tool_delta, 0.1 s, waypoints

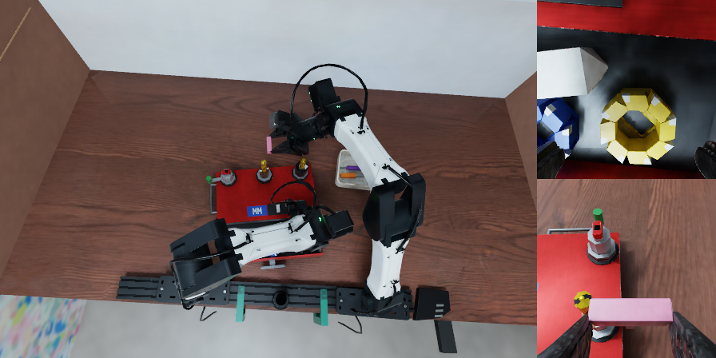R 27 733 410, -80 60 -2, -4 -2 100, 45. L 93 854 173, -5 98 18, 98 2 19, 70. Camera 931, 1 92 38, 100 -1 0

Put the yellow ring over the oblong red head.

R500500500500500500455 L498505505496498499501
